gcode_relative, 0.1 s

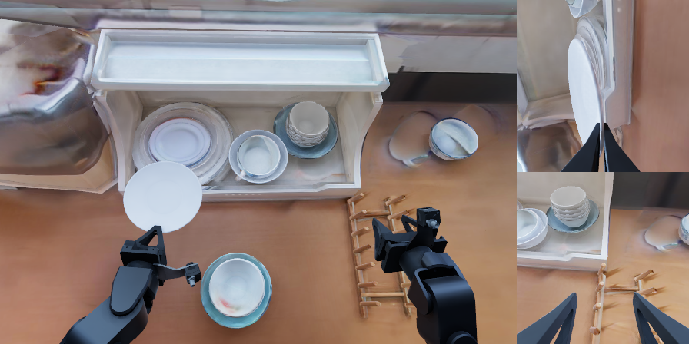R 440 -228 177, 82 5 -57, 7 -100 0, 57. L 453 234 125, 88 -11 -47, -46 7 -88, 3. Camera 306 69 782, 38 -7 -92, -5 -100 5

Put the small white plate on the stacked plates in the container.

T1 G91 G1 X0.0 Y0.0 Z0.0 A0.0 B0.0 C0.0 S58.4
T2 G91 G1 X13.5 Y-2.7 Z0.3 A-0.4 B-0.3 C0.7 S0.0
